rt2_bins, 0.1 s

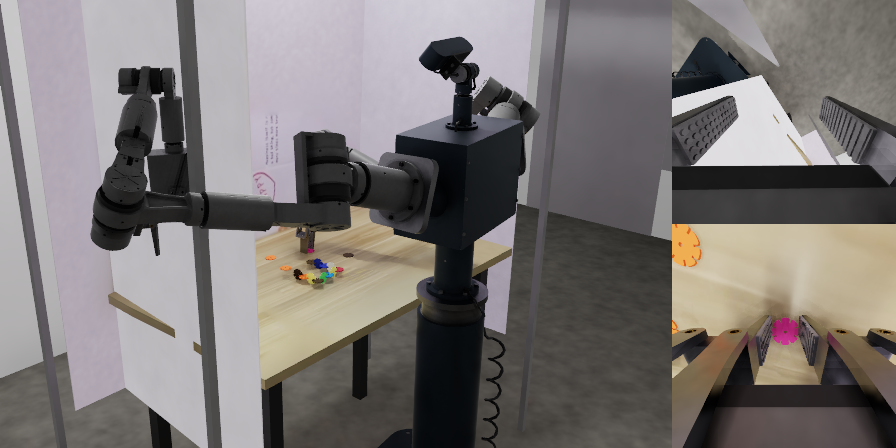R 554 -236 18, 8 1 -100, 18 -98 0, 29. L 278 505 311, 1 0 -100, 66 75 0, 81. Camera -717 1386 840, 55 -76 -34, -81 -58 0

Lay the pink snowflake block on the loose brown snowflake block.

0 121 126 135 128 128 128 176 128 128 128 128 128 128 0
